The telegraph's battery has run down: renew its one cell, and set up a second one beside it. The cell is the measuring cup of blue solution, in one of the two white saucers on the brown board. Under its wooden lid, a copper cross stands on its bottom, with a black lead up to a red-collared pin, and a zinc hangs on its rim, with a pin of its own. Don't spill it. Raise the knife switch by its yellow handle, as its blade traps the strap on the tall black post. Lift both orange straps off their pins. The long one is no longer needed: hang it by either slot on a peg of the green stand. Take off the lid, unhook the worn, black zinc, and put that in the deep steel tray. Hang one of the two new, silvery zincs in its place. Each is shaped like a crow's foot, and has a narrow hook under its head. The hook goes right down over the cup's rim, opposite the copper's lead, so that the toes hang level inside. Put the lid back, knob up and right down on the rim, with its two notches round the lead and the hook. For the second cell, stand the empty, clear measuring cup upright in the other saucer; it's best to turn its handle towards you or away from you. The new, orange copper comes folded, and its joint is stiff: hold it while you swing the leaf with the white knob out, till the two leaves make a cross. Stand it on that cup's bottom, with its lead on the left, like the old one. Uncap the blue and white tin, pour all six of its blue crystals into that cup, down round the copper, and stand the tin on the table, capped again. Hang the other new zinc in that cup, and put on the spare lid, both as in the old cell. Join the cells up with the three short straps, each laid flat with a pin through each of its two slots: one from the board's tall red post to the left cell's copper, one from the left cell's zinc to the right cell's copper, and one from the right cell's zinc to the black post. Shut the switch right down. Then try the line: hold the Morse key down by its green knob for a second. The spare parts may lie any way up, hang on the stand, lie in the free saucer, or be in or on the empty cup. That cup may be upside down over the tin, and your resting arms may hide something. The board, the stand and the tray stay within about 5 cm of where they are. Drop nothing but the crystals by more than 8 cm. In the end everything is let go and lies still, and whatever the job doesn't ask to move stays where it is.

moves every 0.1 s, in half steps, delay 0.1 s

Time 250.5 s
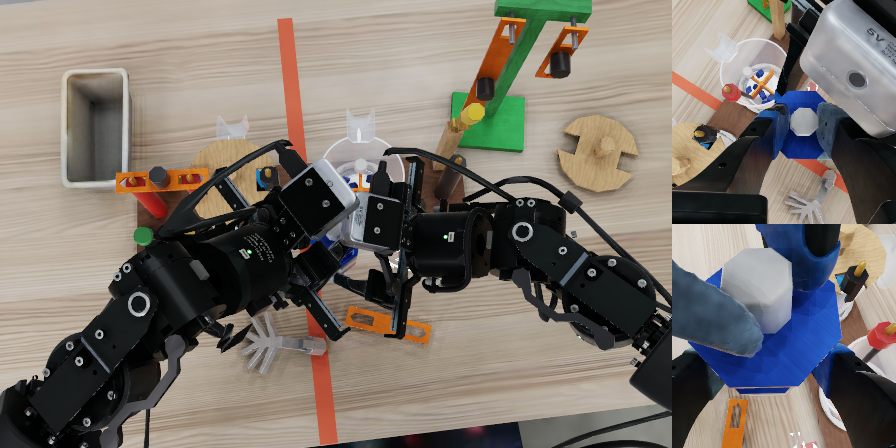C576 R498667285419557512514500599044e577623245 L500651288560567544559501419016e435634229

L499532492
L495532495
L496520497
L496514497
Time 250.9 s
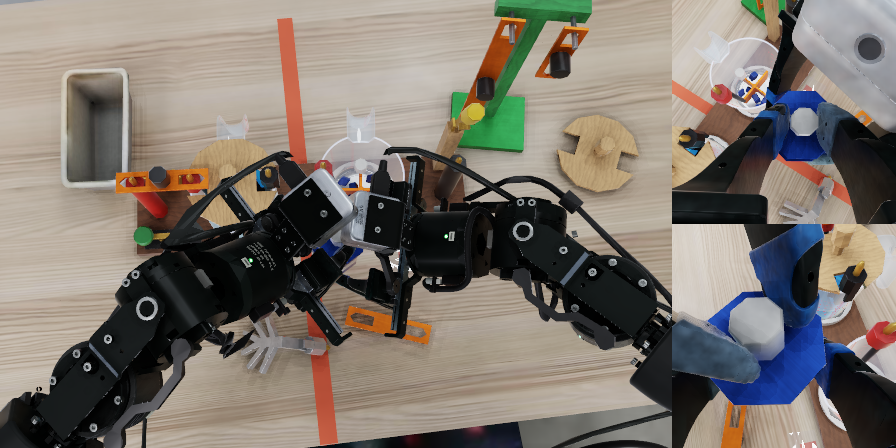C576 R498667286419557512514500599044e577623245 L501656287562565544559498419016e435635227

L494510497498500502519
L494508497498500502519
L494508497498498502515
L496506497
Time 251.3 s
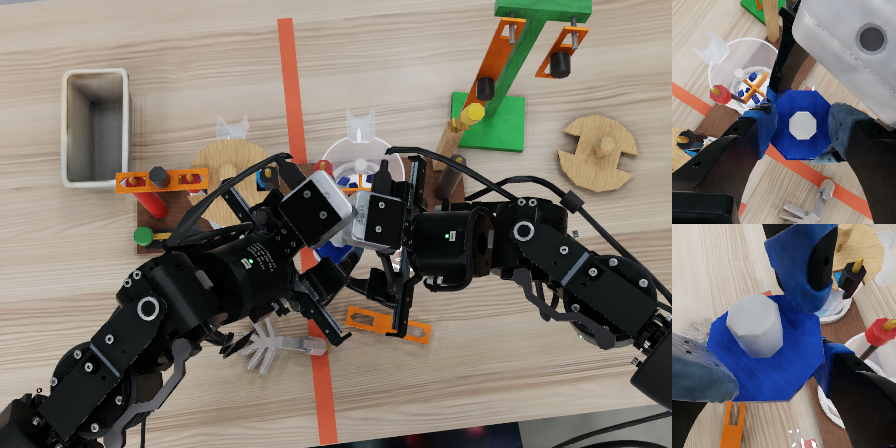C576 R498667286419557512515500599044e577623245 L501656287562565544559498419033e435635227

L496506497
L496502499
hold
hold
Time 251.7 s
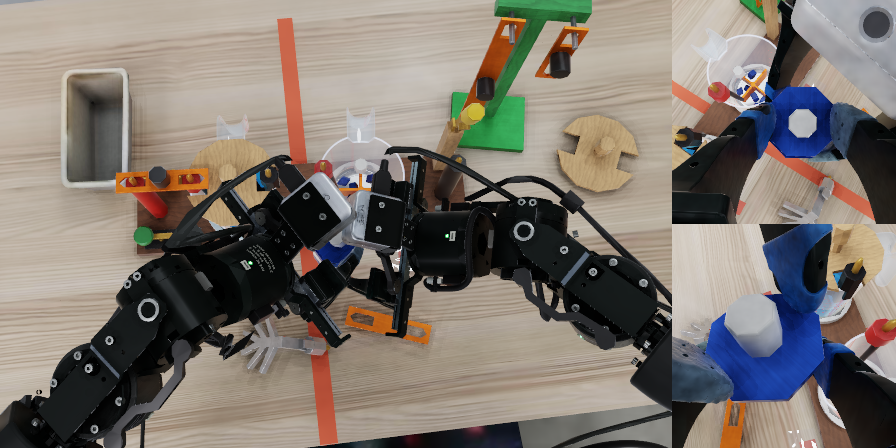C576 R498667286419557512515500599044e577623245 L500657287561566544559498419033e435635227

hold
hold
hold
L487486490
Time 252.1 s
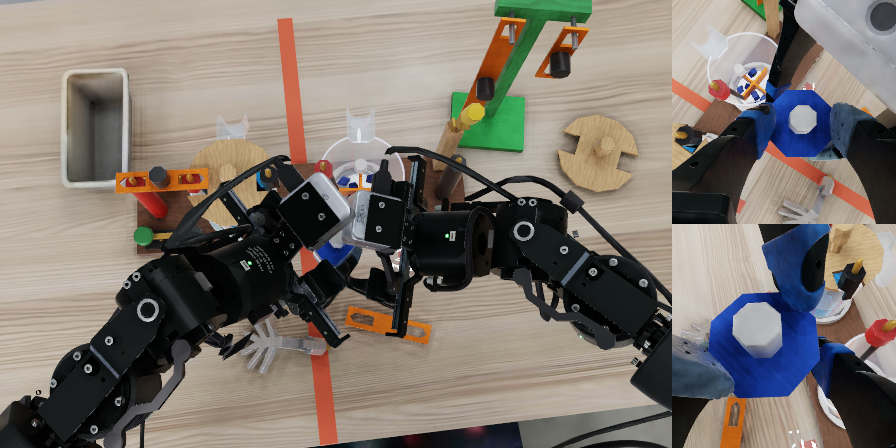C576 R498667286419557512515500599044e577623245 L500657287561566543559498420033e434635226

L475472480
L463460476
L457458475
R517510495500508500490e516482499 L438478482506490499500
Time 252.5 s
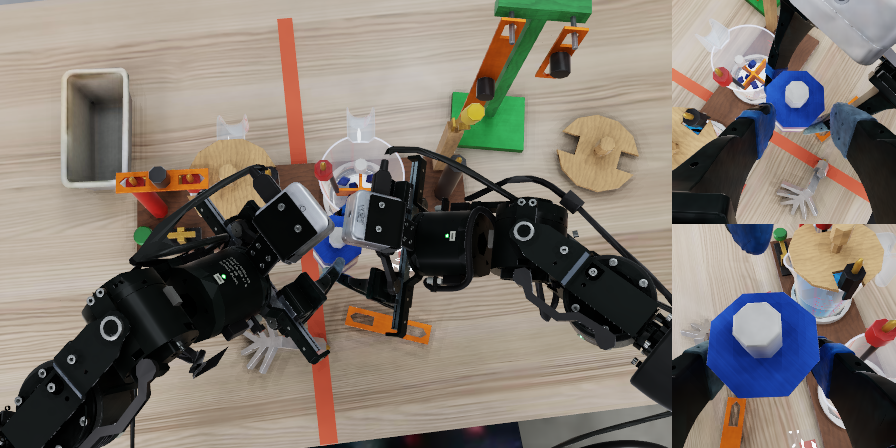C576 R498667286419557512515500599044e578622244 L494651282562566543559497419033e429631221

R534518487500514500490e528476486 L423500488511480496500
R569538470499524496490 L395520484511472496500
R587546461498534500490 L378526479511468494500
R609560462496542497490 L366534475509464495517
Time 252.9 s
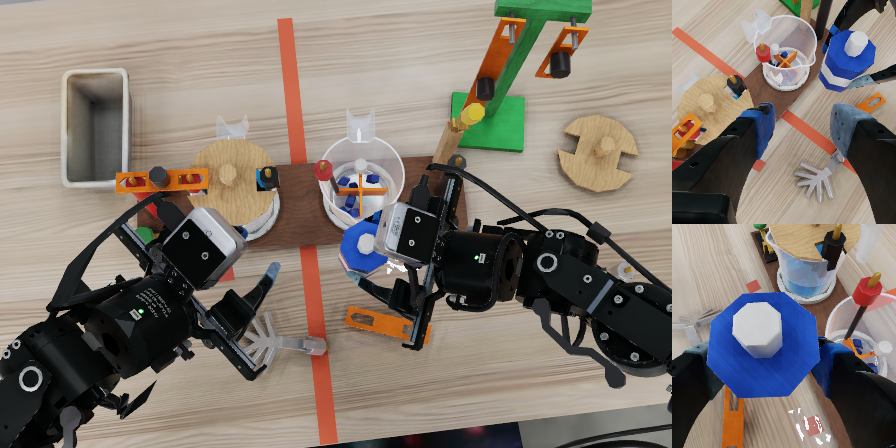C576 R510672283422555528533500594044e583618239 L476650281557555561573501431033e419622208

R616562472496546497490 L365538471507464495517
R617564502497548495490 L363540468505464495509
R619566527495550495490 L363542468505464495500
R606556547499548496490 L379540469505470497500e494452475
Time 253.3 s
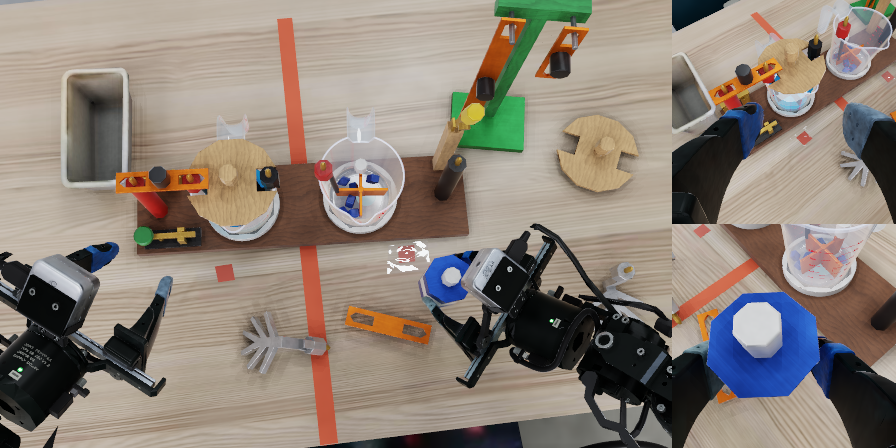C576 R529682281433556548559502580044e588615232 L453653278544545578587501450049e413607196

R593552553500542498490 L395538471503474496500e504484474
R563548538500528500490 L424526478503480494500
R545548525498518498490 L446518485501484494500
R518540515500510500490 L473508492501492496500
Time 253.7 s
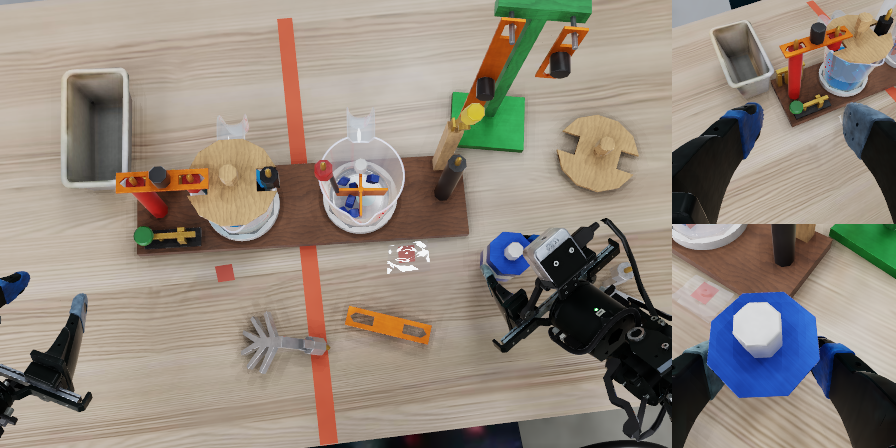C576 R546694290449558564579501562044e584620231 L433659274531540586594500466049e412601193

R505534507 L490502496
R498524502
R498514500
R498506500500498498527
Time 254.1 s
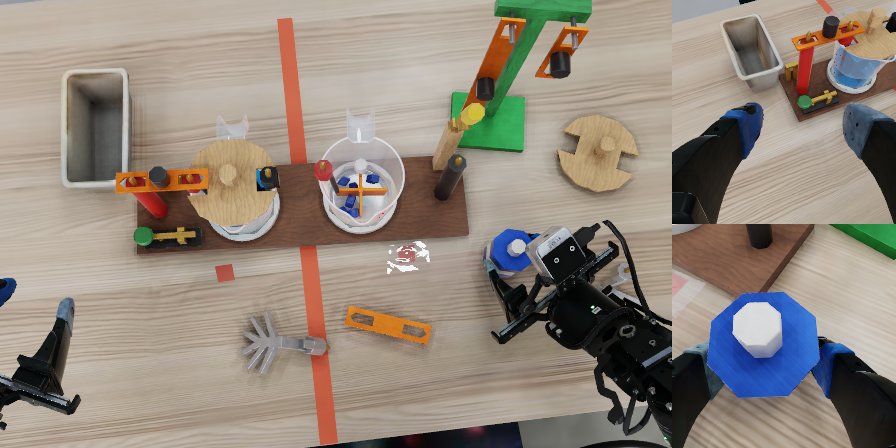C576 R547698292451557566581501559044e581624231 L432659273530541586594501467049e413601192

R498504498498498498527
R498502498500498500522
R498504498500498500506
R498504498
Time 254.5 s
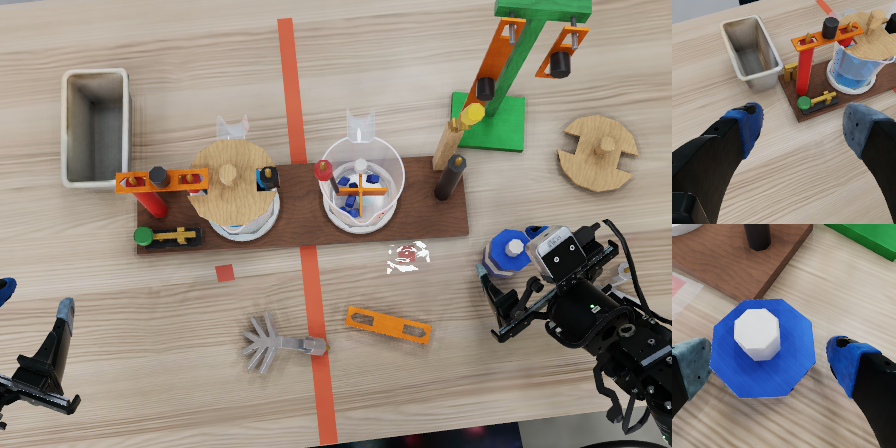C576 R547698293451556567581501559068e581625232 L432659273530540586594500467049e413601192

R497504495
R499504496
R498504498
hold
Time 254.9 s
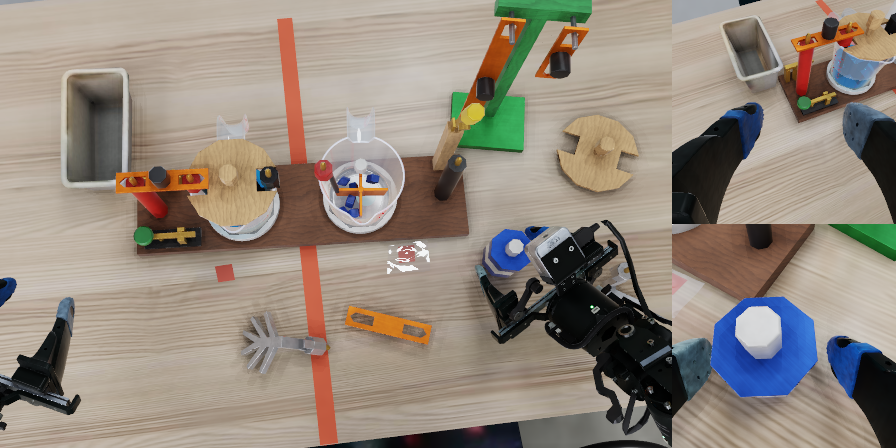C576 R547698292451556566580501559068e581625232 L432659273530540586594500467049e413601192

hold
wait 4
R500480498498498498500
R501462496
R502442498
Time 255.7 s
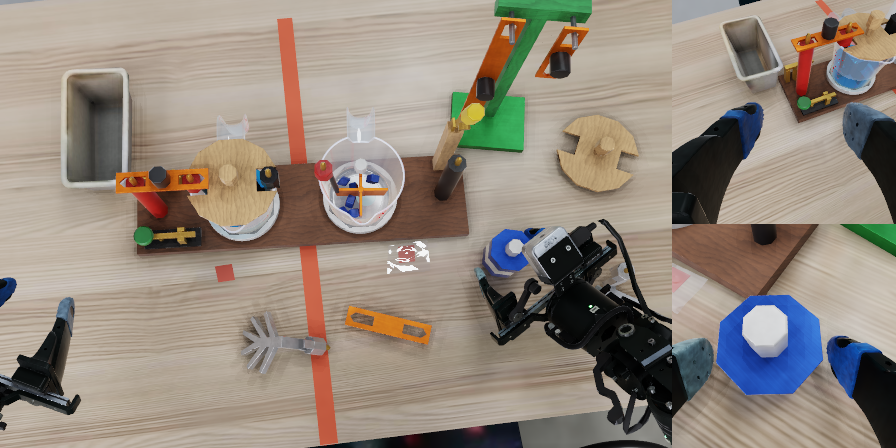C576 R547696291451558564579500561068e583622231 L432659273530540586594500467049e413601192

R503436496498498500500
R517432495498488500500
R534432491500478498500
R519452483501476496500
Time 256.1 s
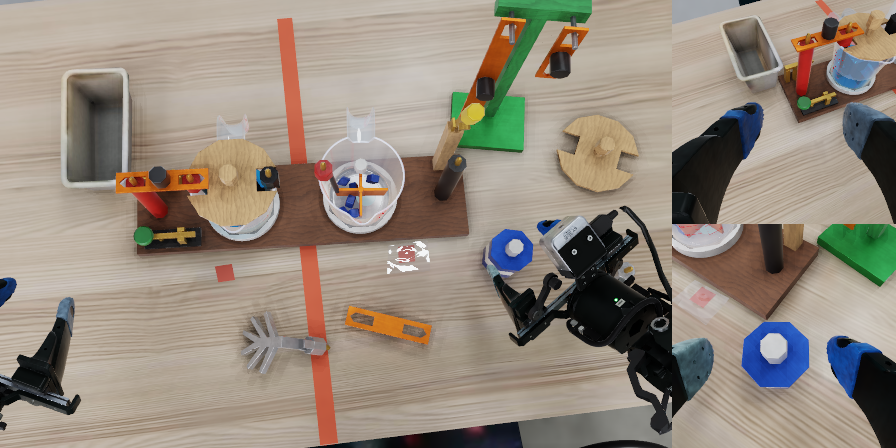C576 R550684290446560559574501567068e589612231 L432659273530540586594500467049e413601192

R487466478501474496500
R437488466498468498467
R409500461498466498467
R385504456496464499479
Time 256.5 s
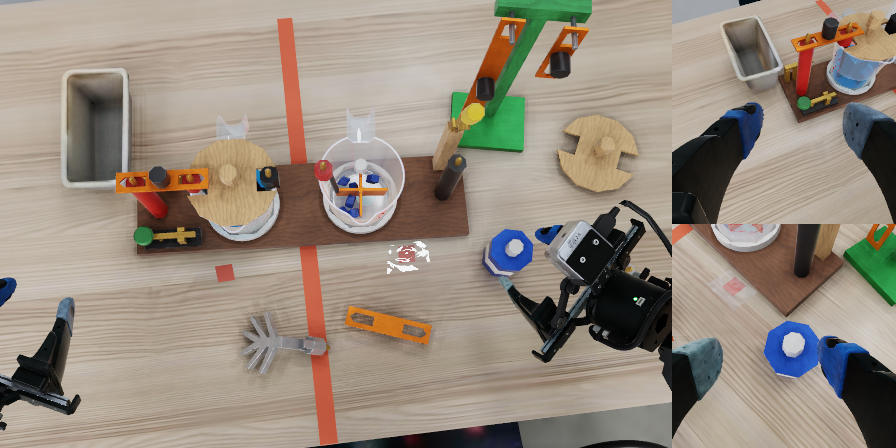C576 R542681284438563546559498581040e590608232 L432659273530540586594500467049e413601192

R376504452496460497495
R374502452498460498500
R372502452498460500500
R372504450498458500500
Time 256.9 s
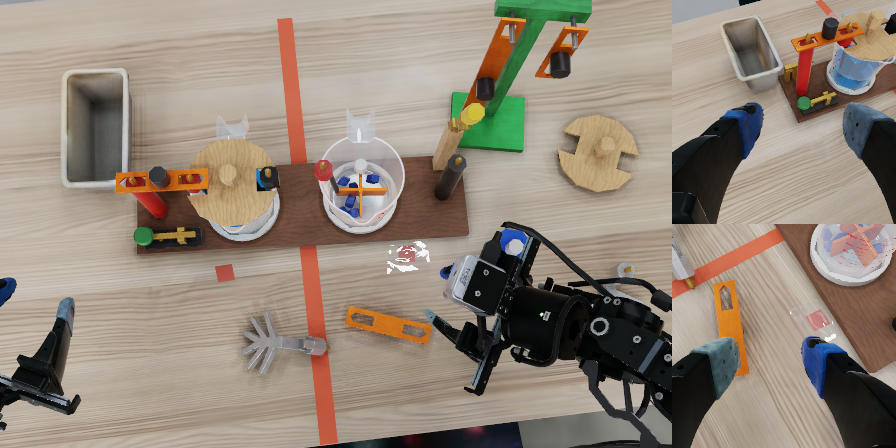C576 R519684274431568526534499594037e586616234 L432659273530540586594500467049e413601192

R374504450498458500500
R391504459498466502500
R406504465498472502500
R438514480498484500500
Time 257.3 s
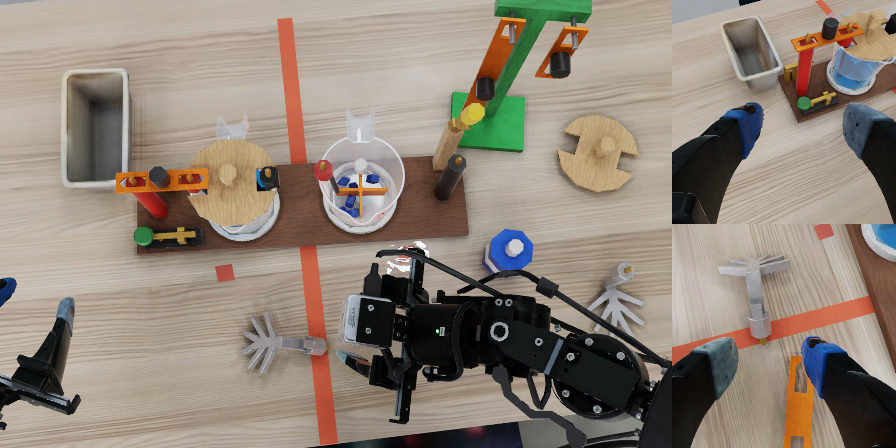C576 R497685265427568506509500600037e577626239 L432659273530540586594500467049e413601192

R459520494500494500500
R484516500
R496504501
hold
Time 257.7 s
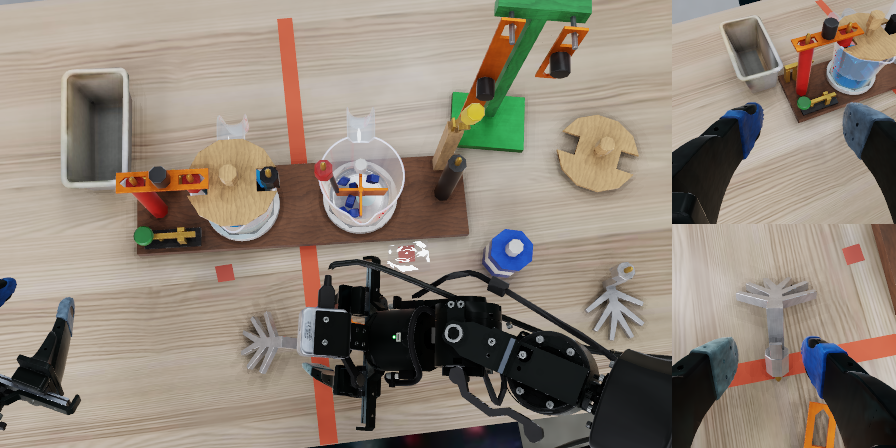C576 R492688264427568503505501600037e572630241 L432659273530540586594500467049e413601192

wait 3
R487512504
R475522506
R467526503
R469524501
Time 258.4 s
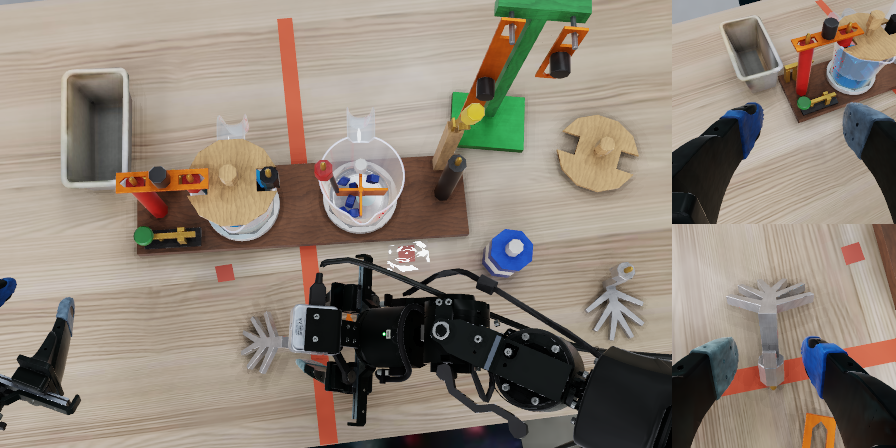C576 R489691265428569504506501600037e568632241 L432659273530540586594500467049e413601192

R476520500
R482516499
R488510500
R492504501
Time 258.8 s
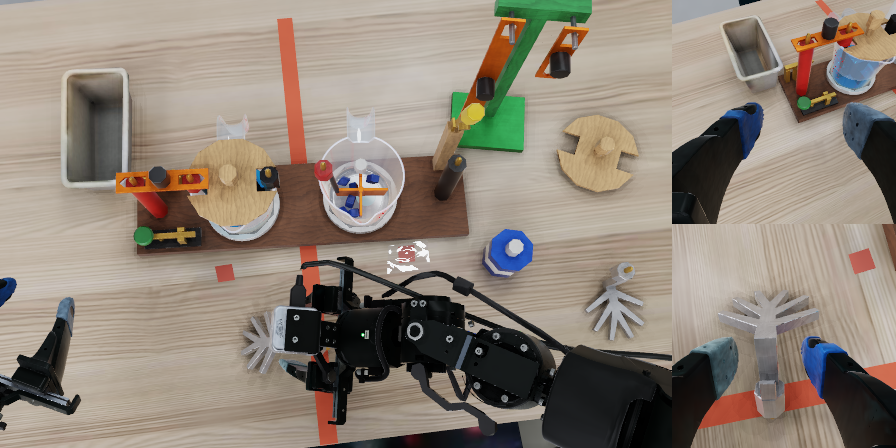C576 R485695265428569504506501600037e564635242 L432659273530540586594500467049e413601192

R496500501500500500463
R496500499500500500463
R498500500500500502478e497506491
R498500498500500502489
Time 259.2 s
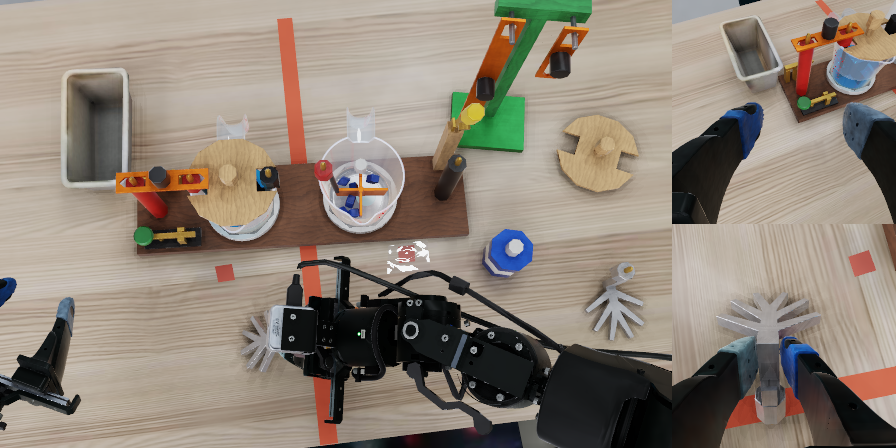C576 R484695265428569504505500600012e563635242 L432659273530540587594500467049e413601192

R500502498500502500489
R501502496500500500489
R500484498
R500468498
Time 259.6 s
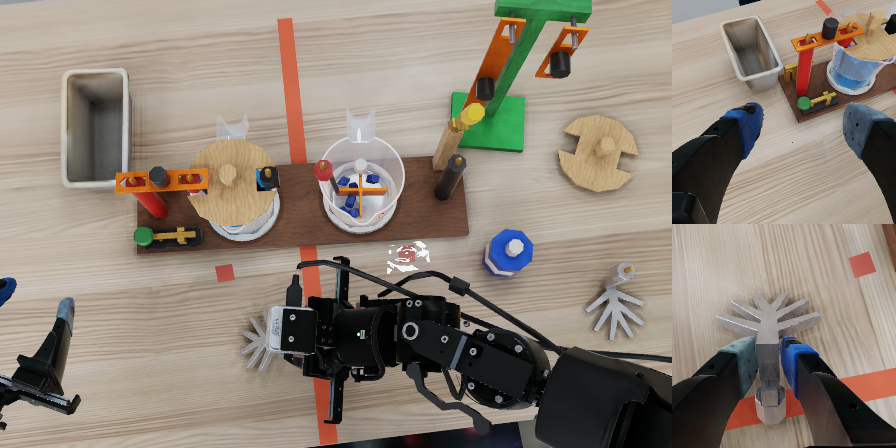C576 R485695265428569504506500600012e564635241 L432659273530540587594500467050e413601192

R498456500498502502490
R493448503493506503490
R491460503477518506490
R489474504464528509490
